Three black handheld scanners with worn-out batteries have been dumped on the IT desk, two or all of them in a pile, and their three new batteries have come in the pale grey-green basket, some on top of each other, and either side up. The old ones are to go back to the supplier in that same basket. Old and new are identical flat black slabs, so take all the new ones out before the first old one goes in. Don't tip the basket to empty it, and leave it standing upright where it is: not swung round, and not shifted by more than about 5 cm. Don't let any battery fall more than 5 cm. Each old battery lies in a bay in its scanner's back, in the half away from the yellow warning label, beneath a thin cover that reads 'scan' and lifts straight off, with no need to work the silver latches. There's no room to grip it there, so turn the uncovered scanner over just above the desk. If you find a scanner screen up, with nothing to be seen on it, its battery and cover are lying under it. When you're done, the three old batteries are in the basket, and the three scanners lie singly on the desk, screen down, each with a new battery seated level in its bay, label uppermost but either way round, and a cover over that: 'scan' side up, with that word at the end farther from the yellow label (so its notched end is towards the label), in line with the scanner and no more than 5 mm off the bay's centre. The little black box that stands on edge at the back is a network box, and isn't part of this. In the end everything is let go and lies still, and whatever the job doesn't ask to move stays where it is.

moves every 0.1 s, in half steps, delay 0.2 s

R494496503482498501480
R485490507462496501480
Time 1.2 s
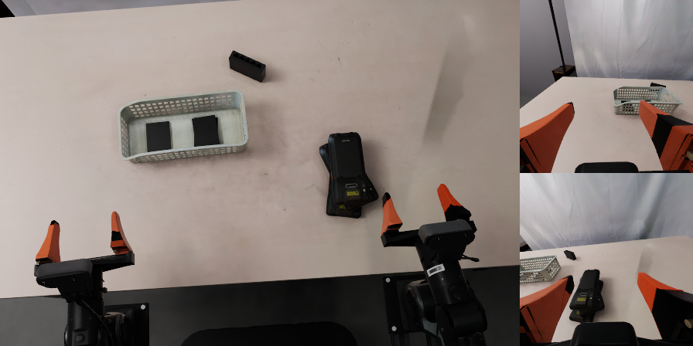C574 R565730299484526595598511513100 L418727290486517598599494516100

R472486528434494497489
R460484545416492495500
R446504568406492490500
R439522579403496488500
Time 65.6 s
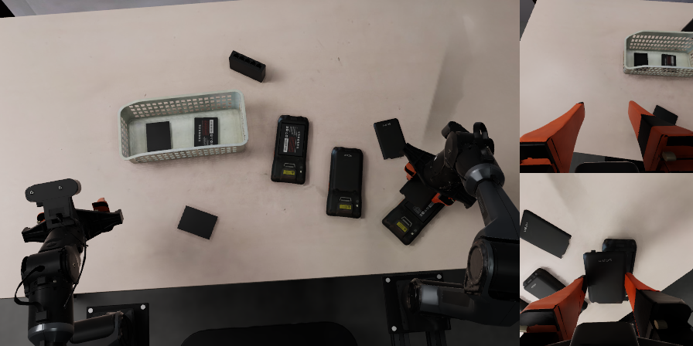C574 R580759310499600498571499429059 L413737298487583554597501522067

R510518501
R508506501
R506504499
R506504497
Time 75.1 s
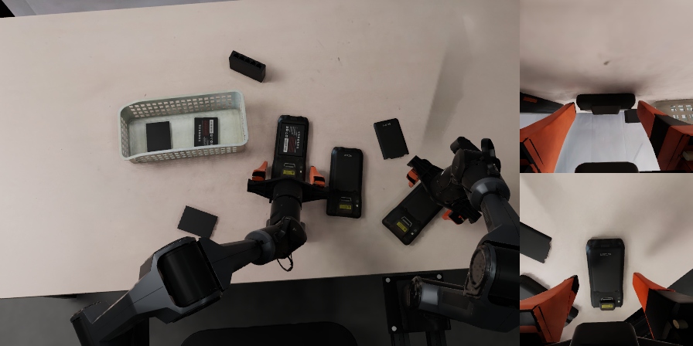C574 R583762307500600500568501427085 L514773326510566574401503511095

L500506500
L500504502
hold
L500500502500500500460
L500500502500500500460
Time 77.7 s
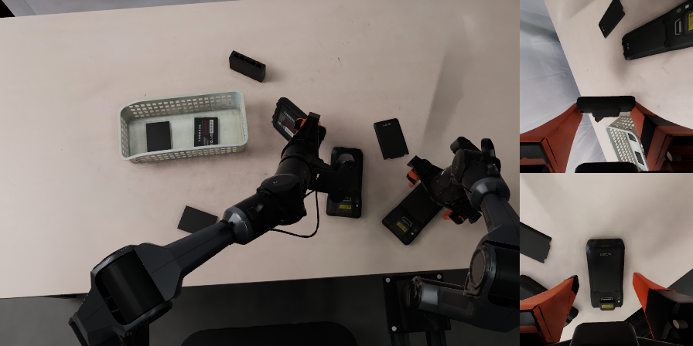C574 R583762307500600500568501427085 L520734331523573565482569429074

L503456484457440440490
L497482482450440448490
L494500479446440451490
L488530479441442463490
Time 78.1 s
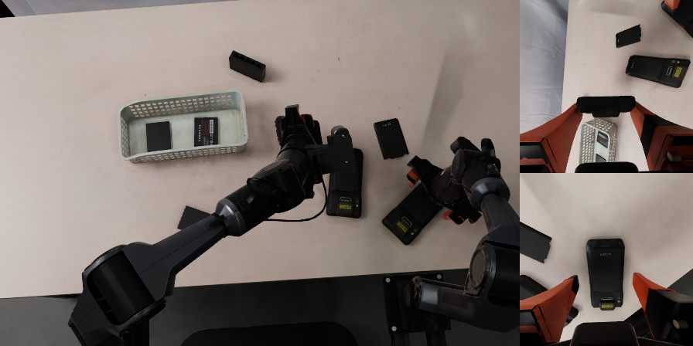C574 R583762307500600500568501427085 L519730329525579556527549417074

L486554477436444471490
L490554475446456479490
L496542476455468484490
L505512482477482488490
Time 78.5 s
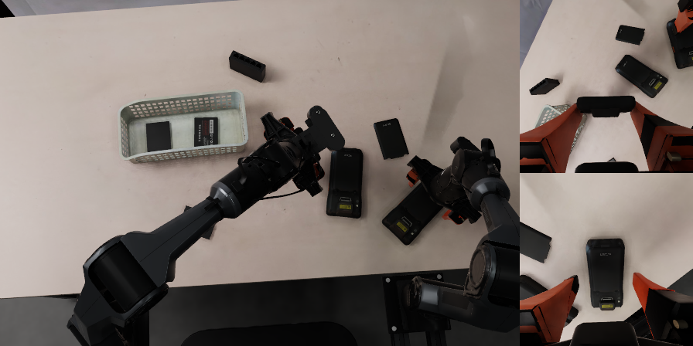C574 R583762307500600500568501427085 L513741325522592533563512423074

L511492491491492489490
L512480497499496492490
L512478499501498492490
L512478499500498494490
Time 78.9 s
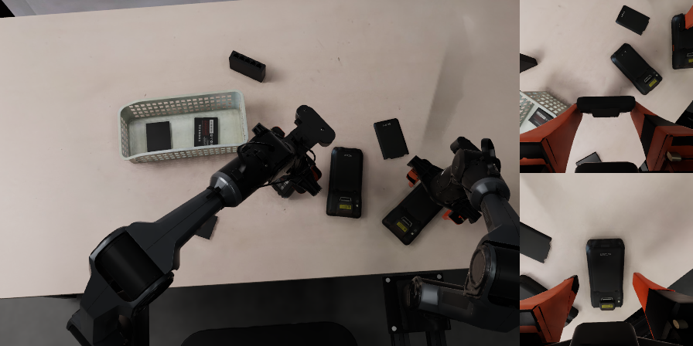C574 R583762307500600500568501427085 L512745323522594525568503427074

L512478499502498494490
L510480499502498494490
L506486499
L506488499
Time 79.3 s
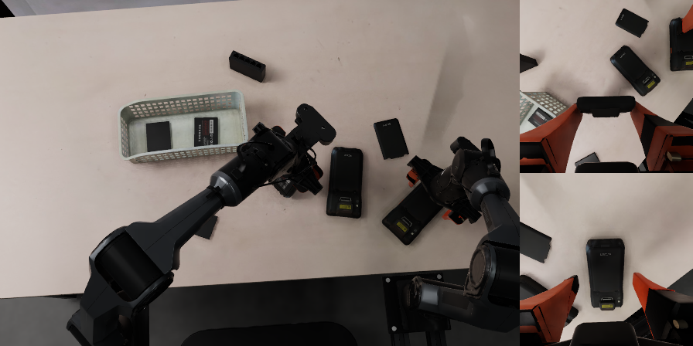C574 R583762307500600500568501427085 L513744323523594525569502428074

L506490499
L504492498
L504494500
L502496502
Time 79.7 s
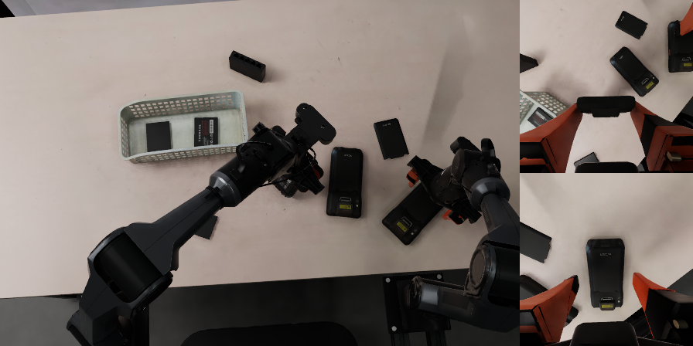C574 R583762307500600500568501427085 L513743323524594525570501428074

hold
hold
L495504494511500489490
L487510483522502480490
L474518470533502469490
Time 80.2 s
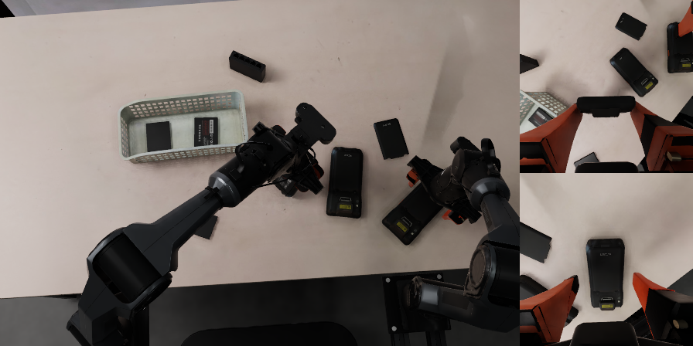C574 R583762307500600500568501427085 L513742323525593526570501428074

L465524463537500461490
L457522460542500455490
L453516460546502454490
L451520460546502452490
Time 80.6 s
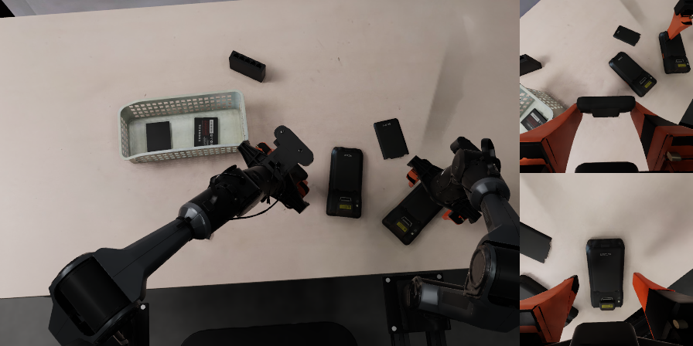C574 R583762307500600500568501427085 L507745317543580543570501428074

L447528458546502450490
L455528462538502459490
L463524467529502468490
L480518480515502485490
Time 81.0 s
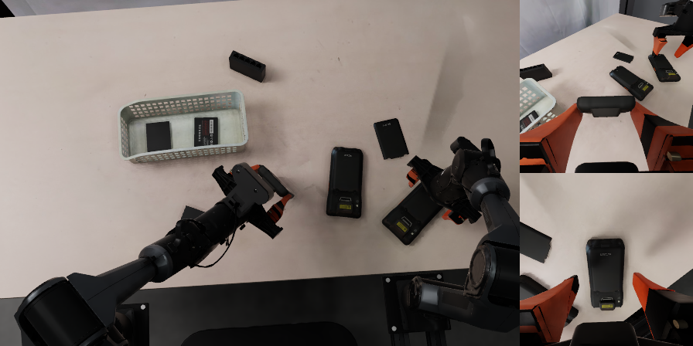C574 R583762307500600500568501427085 L500747311562551560570499429074

L491512489507502493490
L496510496
L496514496
L494518496
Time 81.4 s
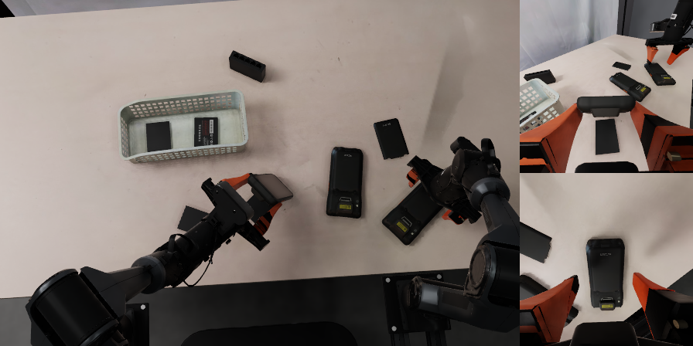C574 R583762307500600500568501427085 L497747309566541563570499428074

L495518494
L496514496
L498508498
L498506500
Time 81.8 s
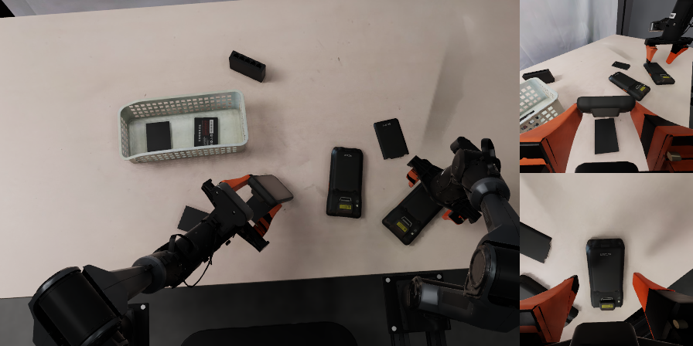C574 R583762307500600500568501427085 L497748308566542563569498428074

L498506500
L496506500
L496506500
L496504500
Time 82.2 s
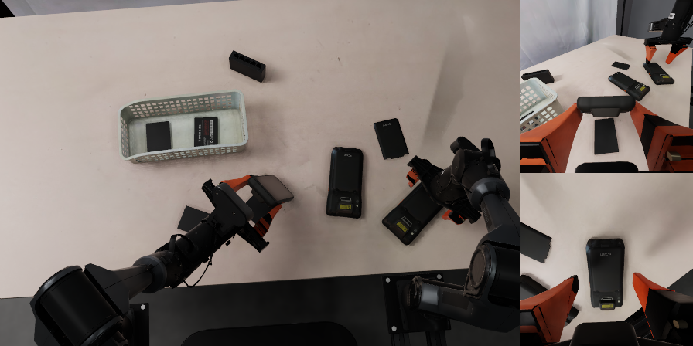C574 R583762307500600500568501427085 L498748308566541563569498428074

L498504500
L498504500
L498504500
L498504498
L498504498
L498504500
L498504500
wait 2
L511496509493500511490
L522490520486500521490
L539478535473498534490
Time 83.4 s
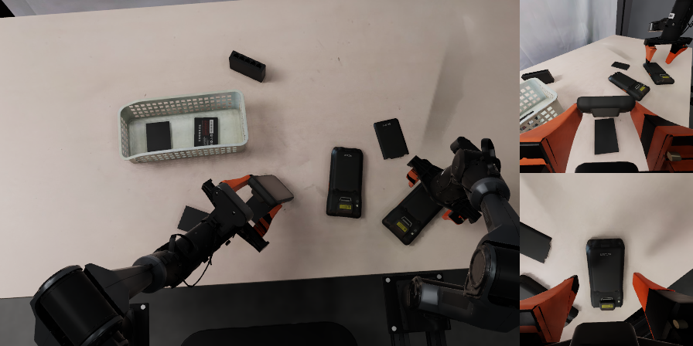C574 R583762307500600500568501427085 L498748309566542562569498428074

L549472544464498543490
L551470544456500549490
L551468540452502548490
L555466545450502550490
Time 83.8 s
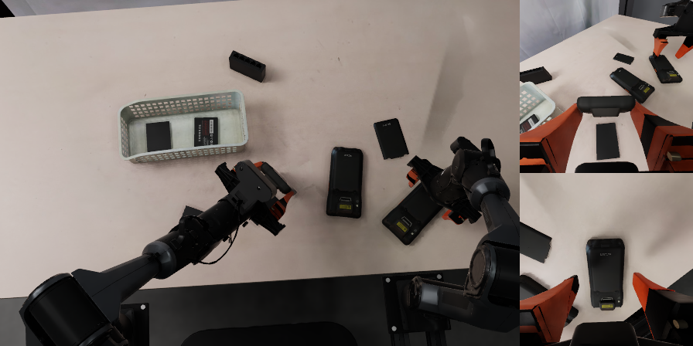C574 R583762307500600500568501427085 L505745316553566553570501429074

L558460549451502554490
L544442550486518553490
L526424548518538550490
L513410541547554542490
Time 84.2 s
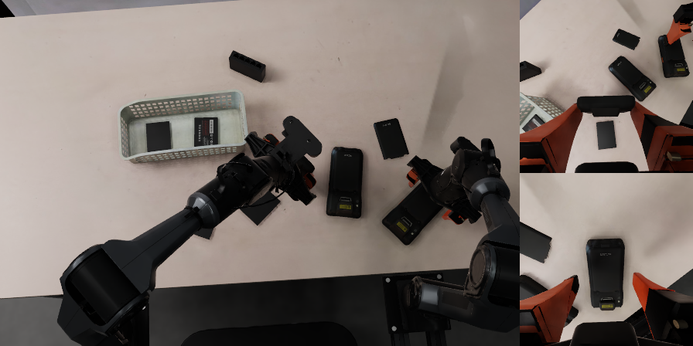C574 R583762307500600500568501427085 L514741324531590532567503426074

L513398537561564535490
L516396529567568536490
L516388523569568536490
L520402520567568540490
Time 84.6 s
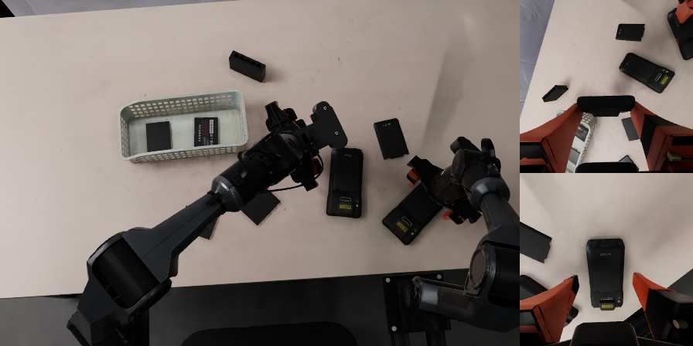C574 R583762307500600500568501427085 L514733330521588543542531415074

L523422514563568543490
L521468508552568552490
L518504501545566560490
L516538497539562565490
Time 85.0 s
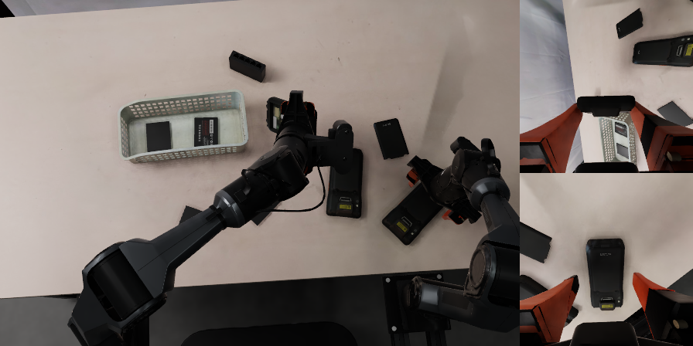C574 R583762307500600500568501427085 L516723333519577560497562422074

L518566496534560571490
L517594493526556576490
L513610489521554580490
L509612483519556580490
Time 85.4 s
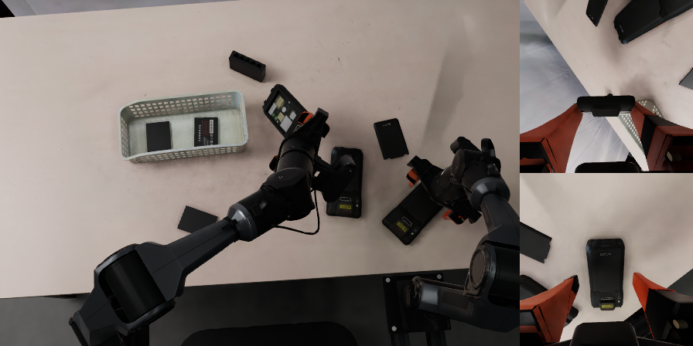C574 R583762307500600500568501427085 L517733333512573568448563442074

L504610478517556580490
L500598476516556576490
L500588474514556571490
L504562478511546555490
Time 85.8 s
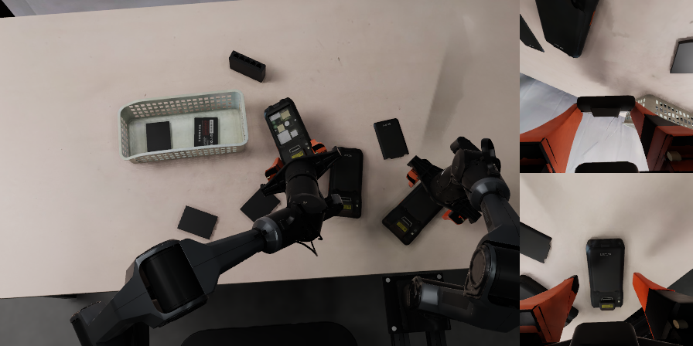C574 R583762307500600500568501427085 L517759328499570571409529471074

L505540484511538541490
L509510493508522521490
L510492499507512509490
L512484501506506502490
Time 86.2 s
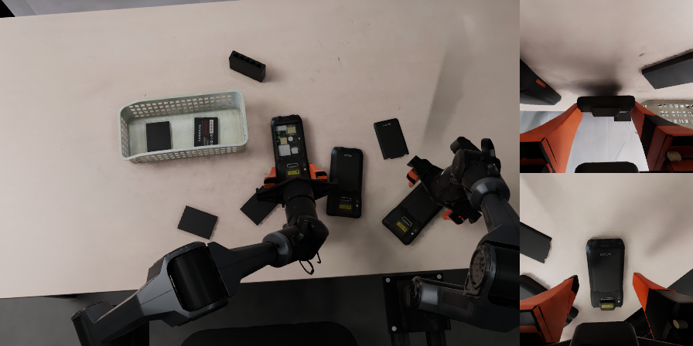C574 R583762307500600500568501427085 L516770324497568573401505491074

L512484501504504500490
L510484501
L510482501504504500490
L510484501
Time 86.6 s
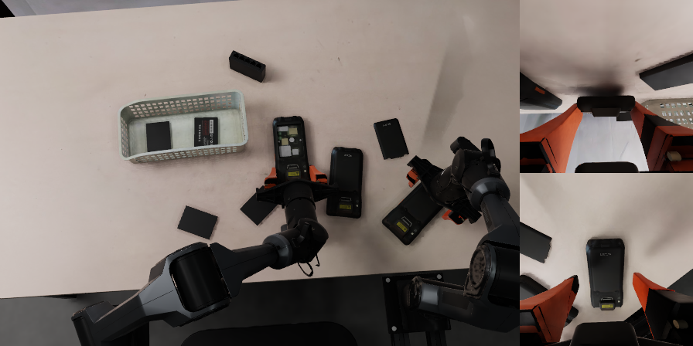C574 R583762307500600500568501427085 L516771324497567574400503493074

L508484503
L506486502
L502488502
L500492502
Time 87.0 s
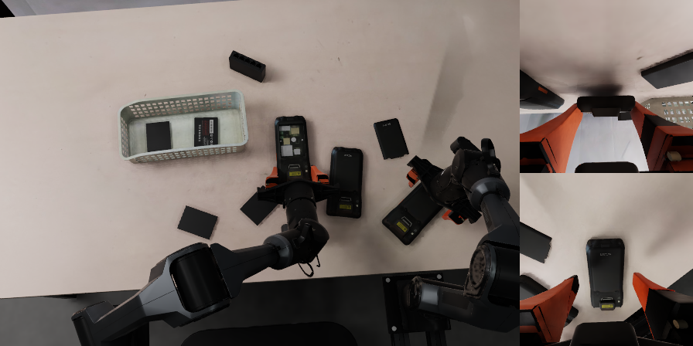C574 R583762307500600500568501427085 L517770324498567574400503495074

L498494502
L498496502
hold
hold
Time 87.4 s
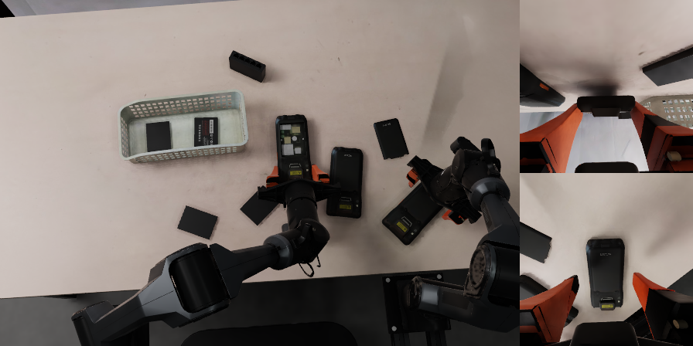C574 R583762307500600500568501427085 L517769324498566575400503495074

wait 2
L500512500
L502524498500498498490
L502530498
L500534498
L500530498
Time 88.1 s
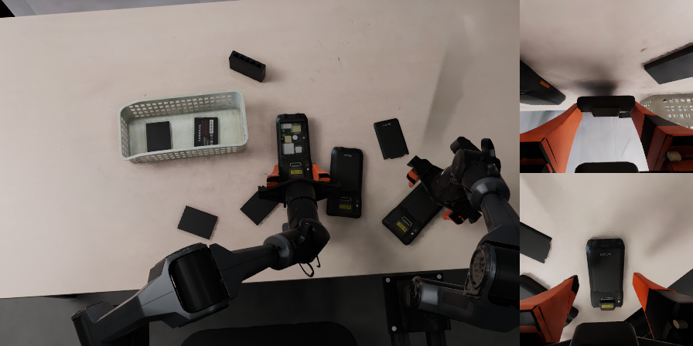C574 R583762307500600500568501427085 L517769325498565576400504495074

L500522496
L500518496
L500516496
L500516496498502500517
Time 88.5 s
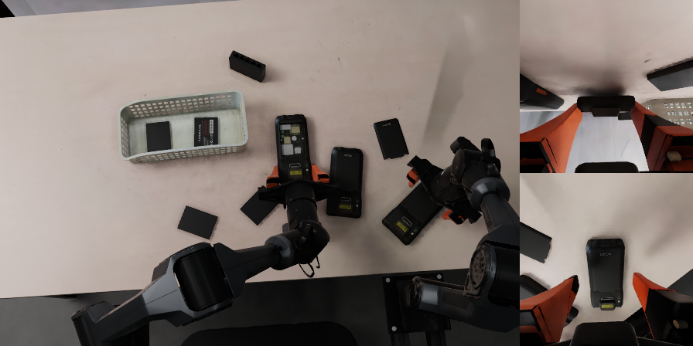C574 R583762307500600500568501427085 L517771325498565576400504494074

L500518496498502500517
L500516496496502500513
L499518494
L497518494
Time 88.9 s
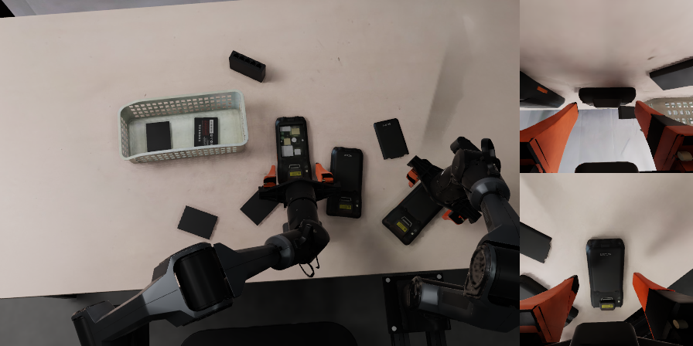C574 R583762307500600500568501427085 L518770325499564577400504495089

L497514494
L496510496
L494482498498498502500
L494456501
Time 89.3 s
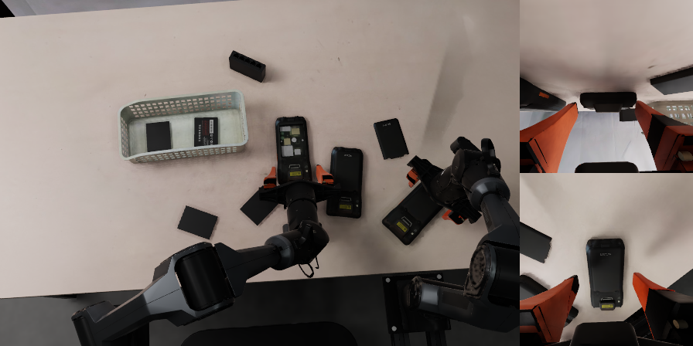C574 R583762307500600500568501427085 L518772324499566575400504495089

L494416501500498502479
L496380504502498500479
L491350509502492494488
L485336513503486490500
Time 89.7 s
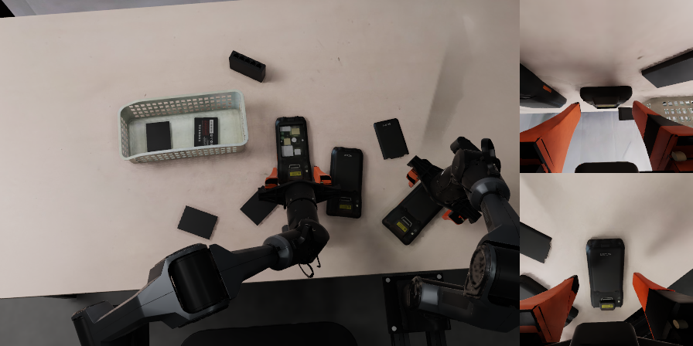C574 R583762307500600500568501427085 L517767323499568574400503496075

L462370527496460474500
L441408537491438459500
L426454542488422447500
L424480542487416443500
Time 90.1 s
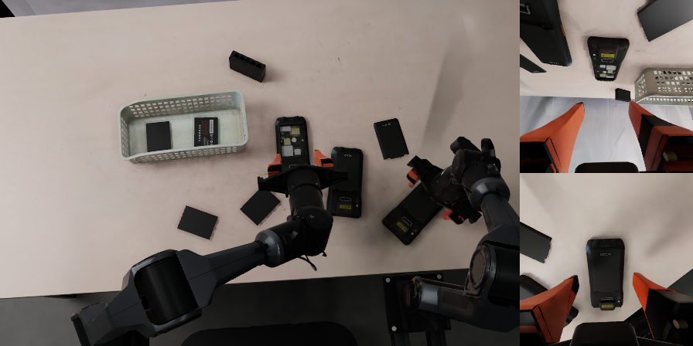C574 R583762307500600500568501427085 L515745327496569572403514481069

L426490540489414443500
L431492536491412443500
L435492533495412443500
L437494531495410443500
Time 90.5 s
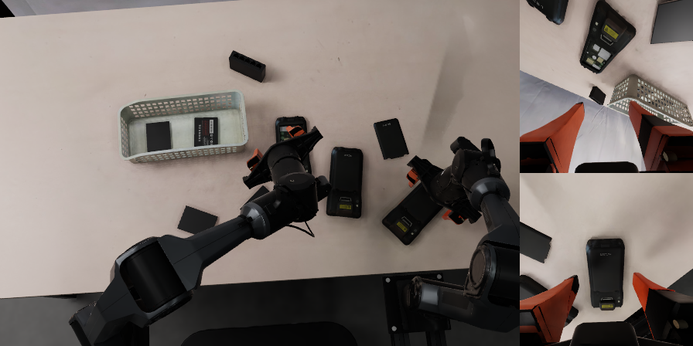C574 R583762307500600500568501427085 L503744334485577562429536439069

L437492529494410445500
L440490527494410445500
L442490523496410448500
L444490521496408450500
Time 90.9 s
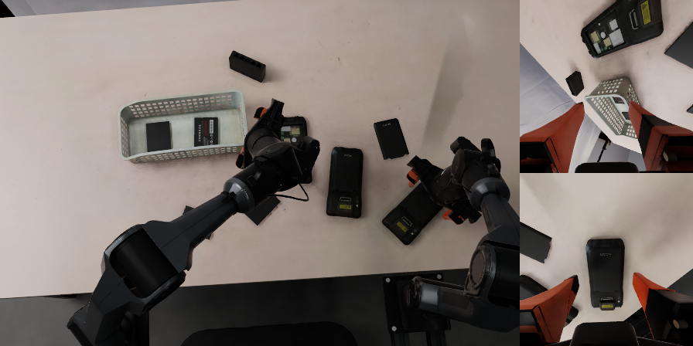C574 R583762307500600500568501427085 L493745338481583552471546416069

L446488522496408450500
L448486522496408450500
L450488520496408452500
L452486518496406453500
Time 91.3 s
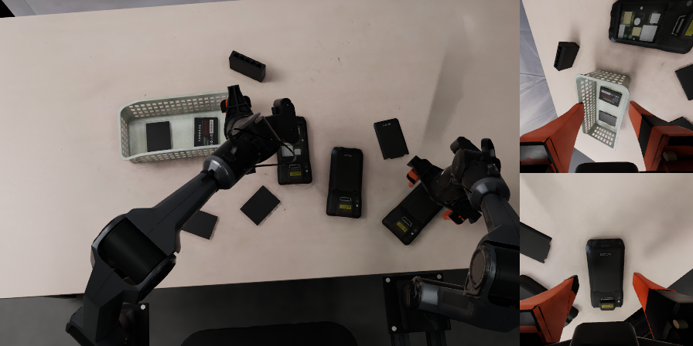C574 R583762307500600500568501427085 L483745342481590540527544414069

L454484518496406453500
L454482518496406453500
L456486516494406455500
L458488517493406457500
